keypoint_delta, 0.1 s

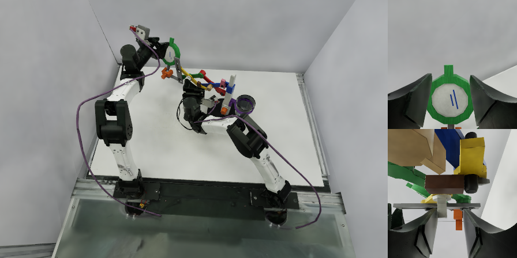R -27 758 651, 13 1 99, 2 100 -1, 37. L -143 595 759, 53 -21 82, 83 -5 -56, 54. Camera 930, 0 88 47, 100 0 0

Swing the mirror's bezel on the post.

R498490464502490499500499502 L483511471505503496499506502
